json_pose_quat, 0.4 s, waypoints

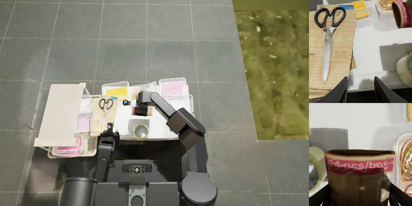R 477 22 106, 4 15 -99, 100 -3 4, 71. L 338 167 133, 74 -5 -67, -11 -99 -5, 35. Camera 19 -44 1311, 38 -1 -92, 0 -100 1
{"right": {"position": [0.477, 0.022, 0.106], "rotation": [0.039, -0.716, -0.694, -0.067], "gripper": 0.071}, "left": {"position": [0.338, 0.167, 0.133], "rotation": [0.002, 0.913, -0.062, 0.404], "gripper": 0.035}}

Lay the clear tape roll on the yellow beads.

{"right": {"position": [0.565, -0.110, 0.121], "rotation": [-0.050, -0.679, -0.715, -0.159], "gripper": 0.068}, "left": {"position": [0.314, 0.019, 0.123], "rotation": [0.043, 0.954, -0.191, 0.226], "gripper": 0.036}}
